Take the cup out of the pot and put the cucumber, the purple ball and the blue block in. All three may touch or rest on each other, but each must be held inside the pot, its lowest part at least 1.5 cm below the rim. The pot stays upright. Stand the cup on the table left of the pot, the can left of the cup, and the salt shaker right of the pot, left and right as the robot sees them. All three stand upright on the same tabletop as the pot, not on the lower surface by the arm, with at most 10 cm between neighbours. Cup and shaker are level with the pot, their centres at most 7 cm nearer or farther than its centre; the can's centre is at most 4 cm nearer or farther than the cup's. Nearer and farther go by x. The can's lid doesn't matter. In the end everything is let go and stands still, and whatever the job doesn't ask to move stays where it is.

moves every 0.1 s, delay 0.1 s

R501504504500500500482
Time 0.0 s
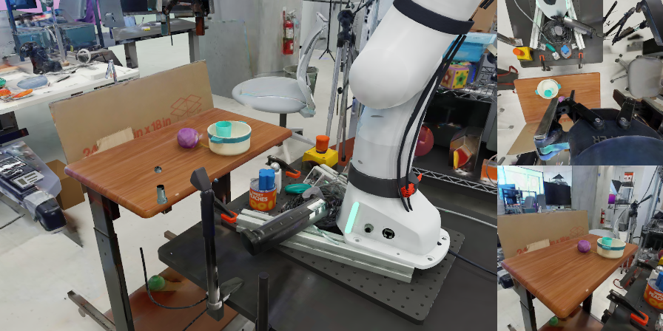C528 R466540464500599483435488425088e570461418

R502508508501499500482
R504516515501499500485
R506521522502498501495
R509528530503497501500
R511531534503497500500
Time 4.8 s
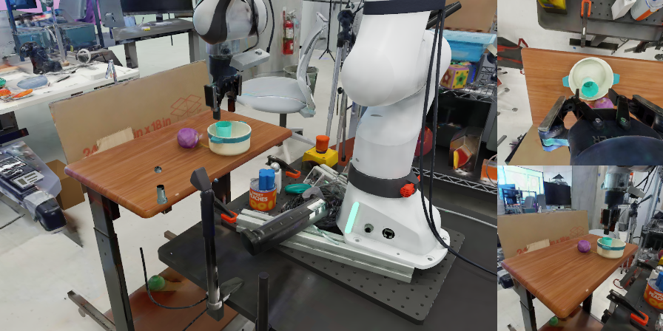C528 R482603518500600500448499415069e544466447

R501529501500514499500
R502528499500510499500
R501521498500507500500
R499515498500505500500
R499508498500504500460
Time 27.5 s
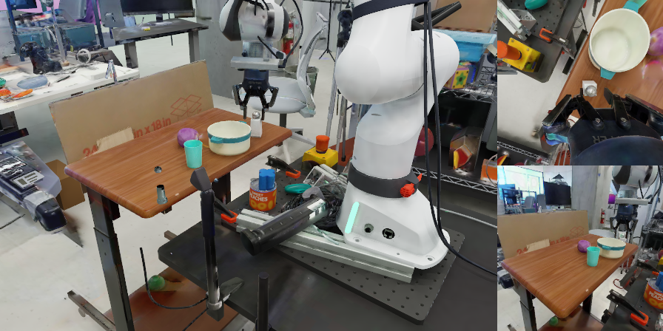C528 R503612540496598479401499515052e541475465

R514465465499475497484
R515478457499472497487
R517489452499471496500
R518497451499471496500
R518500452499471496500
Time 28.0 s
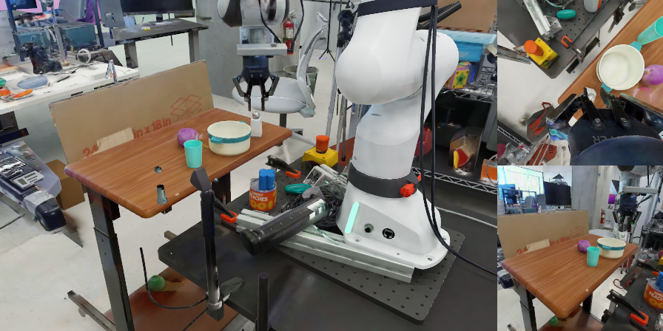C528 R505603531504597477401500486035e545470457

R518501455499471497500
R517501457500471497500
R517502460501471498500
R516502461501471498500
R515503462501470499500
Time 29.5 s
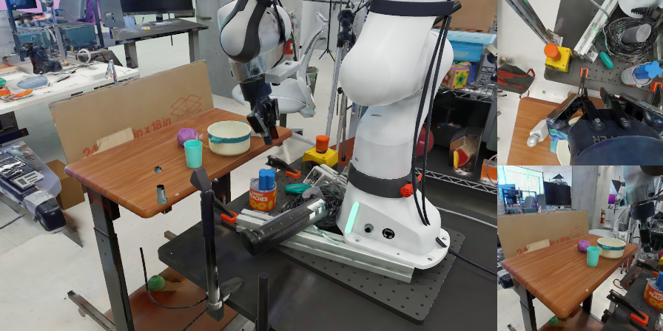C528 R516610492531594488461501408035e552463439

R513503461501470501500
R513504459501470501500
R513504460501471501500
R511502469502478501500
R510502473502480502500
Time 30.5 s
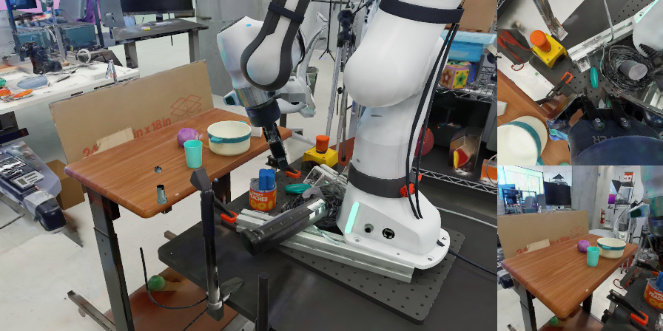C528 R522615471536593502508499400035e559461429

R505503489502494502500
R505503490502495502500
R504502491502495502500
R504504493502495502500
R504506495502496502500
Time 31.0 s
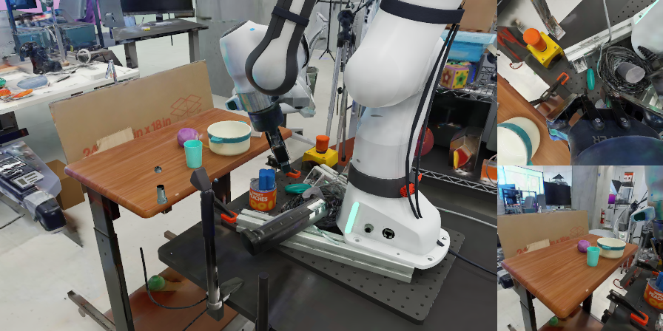C528 R523617469536593502510498401035e559461428

R503505496502496502500
R503504496502497502500
R503503497502497502500
R503503497502497501500
R503502498502498501500
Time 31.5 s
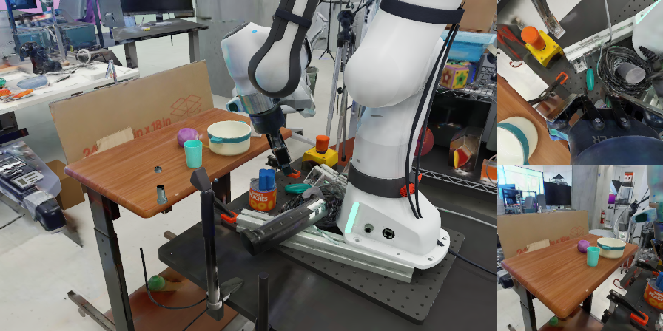C528 R524618468535594503512498401035e559461428

R502502498502498501500
R502502498502498501500
R502502498502498501500
R502502498502498501500
R502502498502498501500
R502502497502498501500
R502501497
R501500498
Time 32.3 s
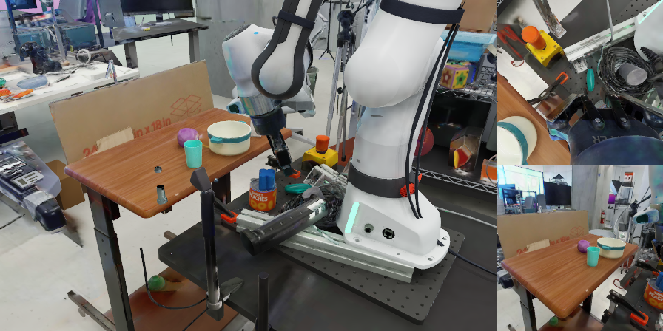C528 R524618468535594504513500401035e559461428

hold
hold
hold
hold
hold
hold
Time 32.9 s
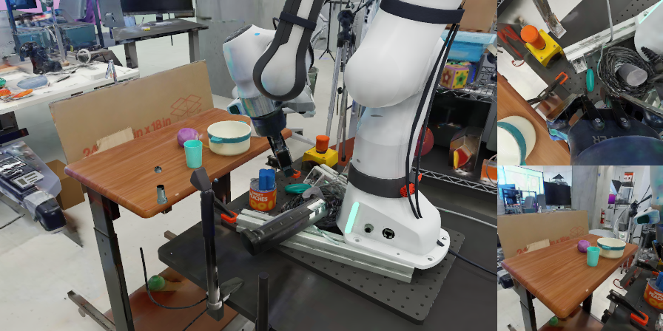C528 R524619468535594505514500401035e559461428

hold
hold
hold
hold
hold
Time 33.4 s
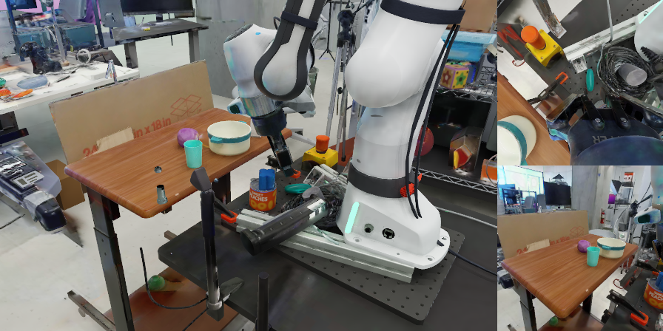C528 R524618467534594505514500401035e560461428

hold
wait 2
R501505500
R503510501
R506518501
R508526501
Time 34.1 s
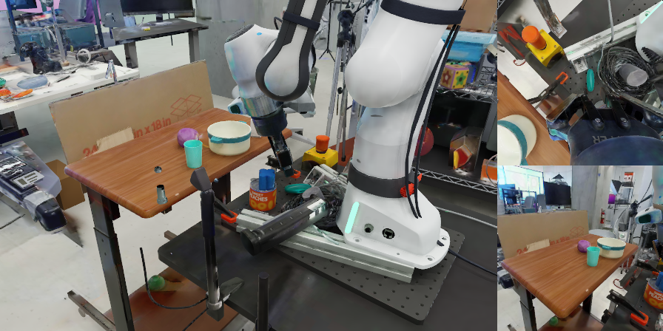C528 R525619468533594506515502401035e559461428

R510531501
R510533502497502499500
R509531502497502499500
R507529502497502499500
R504523504498502499500
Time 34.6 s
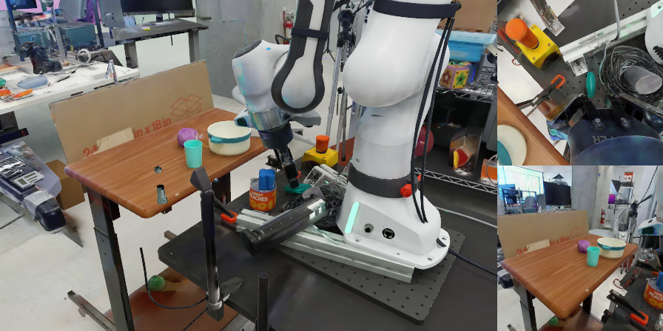C528 R528627467533594507516502401035e553462436

R501518505
R499514505
R498511506
R498510505
R498509505
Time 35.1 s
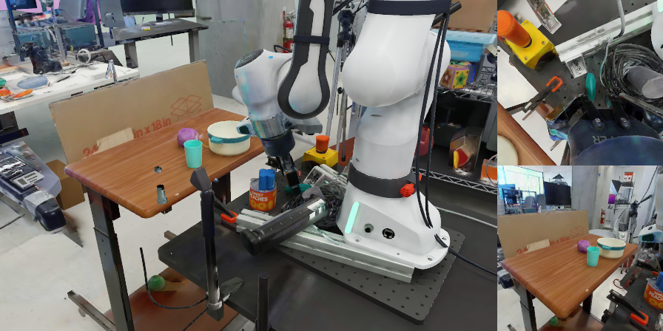C528 R530631467534594506515501401035e548464441

R498508505499501500464
R498507505499501500464
R498507505499501500467
R499506505499501500477
R499506505498501500478
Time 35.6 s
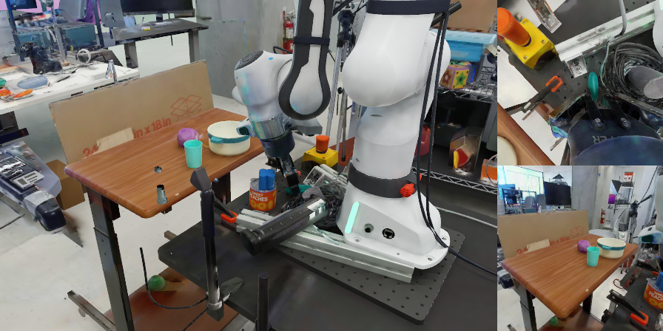C528 R529631467534594506515501401022e547464442

R499506505498502500478
R497501504
R495496504
R491486503
R488477503
R484467507500499499490
R482461510502497499490
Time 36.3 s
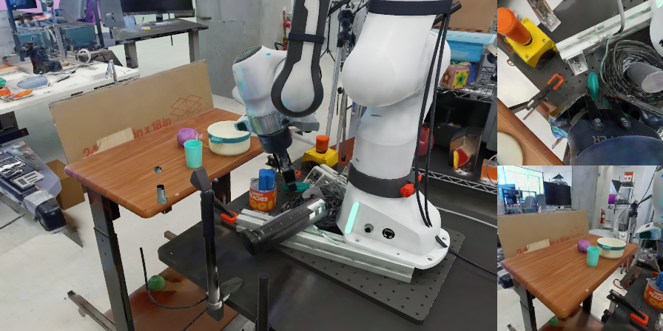C528 R527629468532595504513500401022e550463439

R479460516503496499490
R477462521503496499490
R476467526502496498490
R475471528501496498490
R474476530501496498490
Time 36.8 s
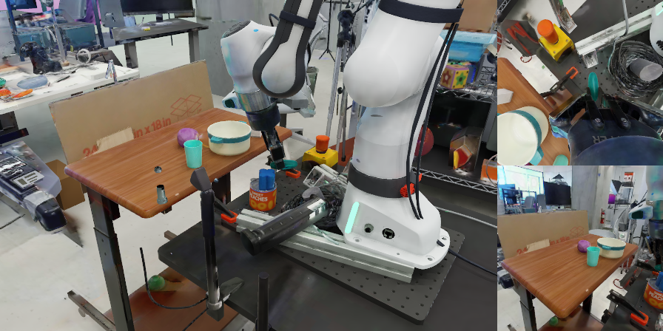C528 R519616475530595511517506402022e558461430

R473480531501496498490
R474482532501496498490
R474484534501496497490
R475486536501496497490
R475488538501495496490
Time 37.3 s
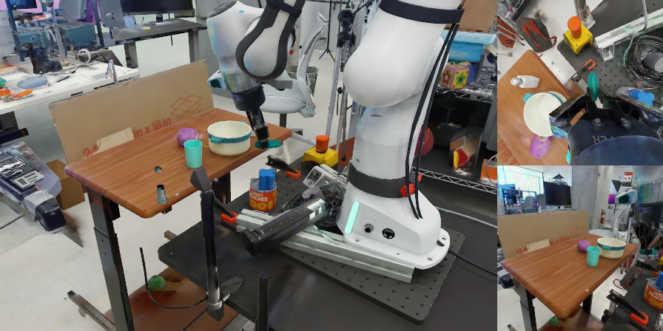C528 R509608487527595517521512403022e559461429

R475489539502495496490
R476490541502495496490
R476490542502495496490
R476490542501496496490
R476491542501496496490
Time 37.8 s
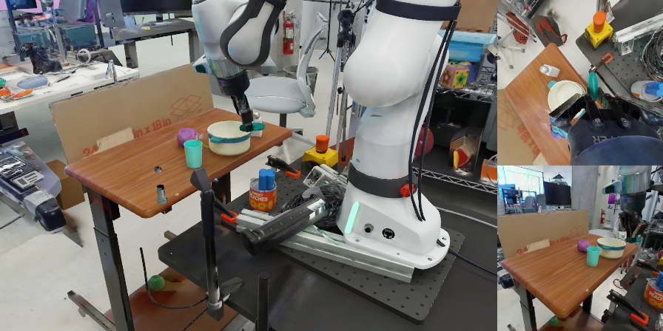C528 R499601499525594524526517405022e555461432

R475491543501496496490
R475494543501496497490
R476498541501496497490
R482502533500497496490
R485510528499497496490
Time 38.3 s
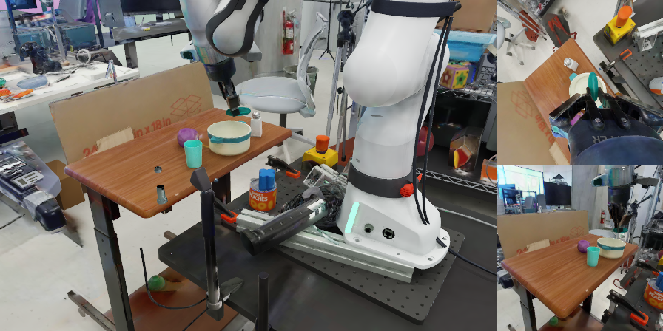C528 R489596512523593530530522407022e550463437

R488516523499498496490
R489518521499498496490
R491517517499498497490
R493518513499499497490
R495518510
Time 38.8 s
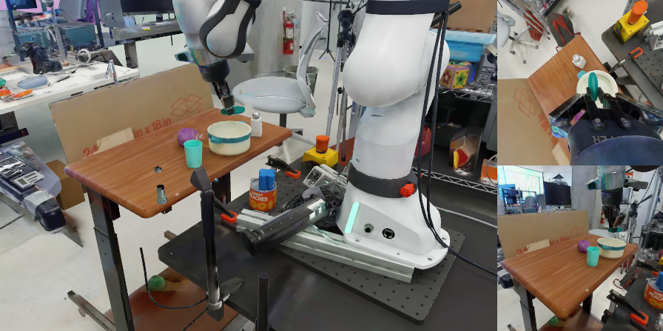C528 R486598518524592531533522408022e546465442

R496518508
R496519507
R495517507
R495517506
R494517506
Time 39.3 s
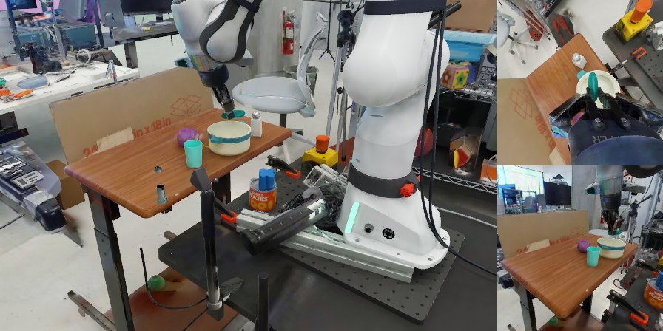C528 R486601518525591531534522409022e543466444

R494515506
R494513506
R495511506
R495510506
R496509506
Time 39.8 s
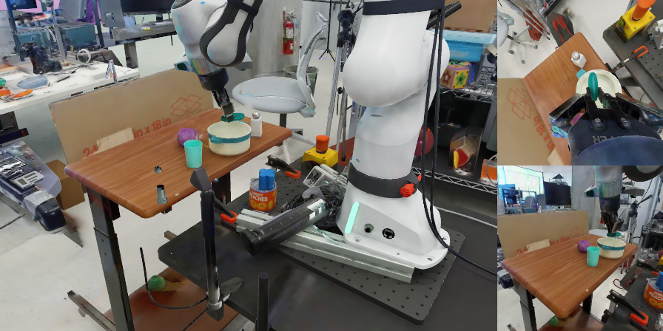C528 R486603519526592531534522408022e542466445

R497507505
R497506504
R497506504
R497506504
R497506503
R497506503
R497506503
R497506503
R497506503
R498505503
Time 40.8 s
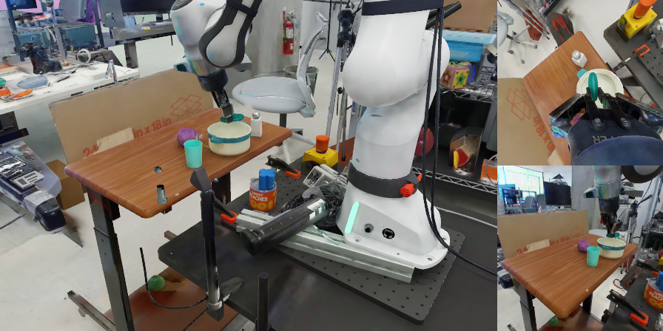C528 R485604519526592531534521408022e541467446

R498504502
R498502501
hold
hold
hold
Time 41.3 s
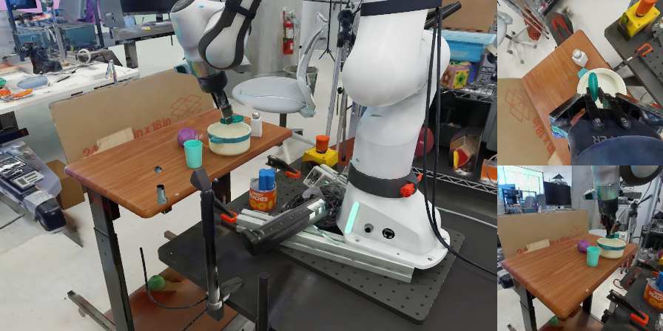C528 R485606520526592530534521408022e540468448

hold
hold
hold
hold
hold
R501506499
